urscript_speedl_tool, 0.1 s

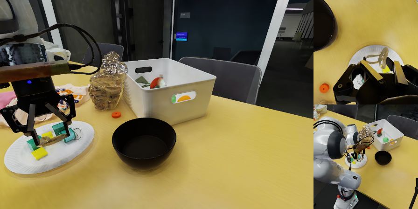R -260 258 307, 17 96 -22, -85 3 -53, 63. Camera 332, 0 47 88, 100 -1 0

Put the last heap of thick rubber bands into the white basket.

speedl(in_tool([0.001, 0.000, 0.007, 0.02, -0.02, 0.02]), a=5)
rq_move(189)
